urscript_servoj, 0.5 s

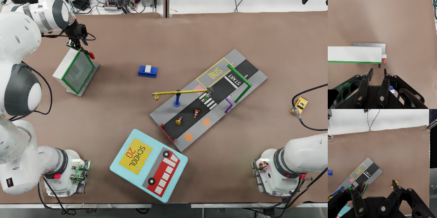R joints -3 1 -3 -92 0 96 -1, 576 -576 458, 2 -1 -100, -6 -100 1, 84. L joints -72 18 66 -118 -24 124 -63, 561 435 221, -2 -3 -100, 94 -35 -1, 35. Camera -80 21 1045, 34 1 -94, 0 -100 -1
servoj([-0.0503, 0.0165, -0.0500, -1.6074, 0.0019, 1.6734, -0.0213]) # right
rq_move(0) # right
servoj([-1.2508, 0.3202, 1.1565, -2.0515, -0.4244, 2.1563, -1.0976]) # left
rq_move(148) # left

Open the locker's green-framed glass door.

servoj([-1.2129, 0.3570, 1.1043, -2.0747, -0.4823, 2.2019, -1.0570]) # left
